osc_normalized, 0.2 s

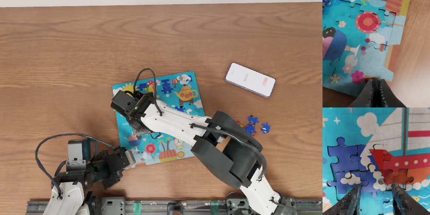R 268 76 20, 18 -5 -98, 15 -99 7, 35. L 138 157 20, 28 -60 -75, -90 -43 1, 0. Camera 27 30 890, 33 1 -95, 0 -100 -2

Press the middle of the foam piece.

[-0.002, 0.003, -0.002, 0.000, 0.000, 0.000, 0.24, 0.000, 0.000, 0.000, 0.000, 0.000, 0.000, 1.00]
